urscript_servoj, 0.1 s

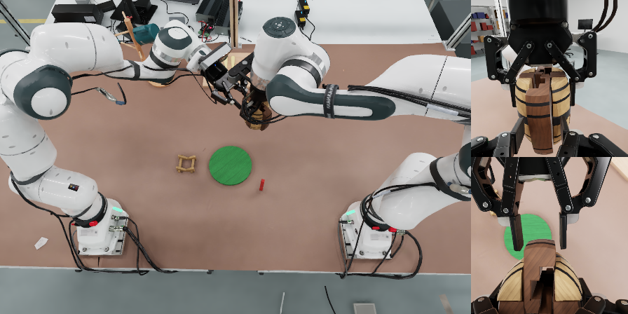R joints 53 -13 6 -121 0 115 14, 261 -80 369, 8 9 -99, 72 -69 -1, 83. L joints -14 16 -29 -108 -67 103 119, 298 -38 375, -64 -70 -30, -74 68 -1, 47. Camera -281 -27 1123, 44 2 -90, 2 -100 -1
servoj([0.9263, -0.2338, 0.1102, -2.1181, -0.0035, 2.0043, 0.2400]) # right
rq_move(18) # right
servoj([-0.2460, 0.2821, -0.5086, -1.8871, -1.1698, 1.7937, 2.0844]) # left
rq_move(122) # left

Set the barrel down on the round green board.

servoj([0.9259, -0.2326, 0.1111, -2.1170, -0.0034, 2.0056, 0.2398]) # right
rq_move(130) # right
servoj([-0.2421, 0.2848, -0.5059, -1.8839, -1.1636, 1.7883, 2.0716]) # left
rq_move(119) # left
